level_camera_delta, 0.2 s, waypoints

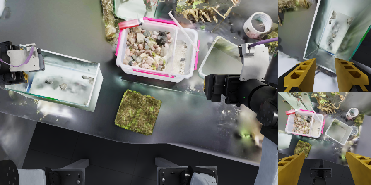R 260 549 141, -2 87 49, 100 0 3, 93. L -285 663 202, 21 96 19, 16 16 -97, 41. Camera 863, 6 98 20, 100 -6 0

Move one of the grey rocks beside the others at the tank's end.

L503513505500523507499
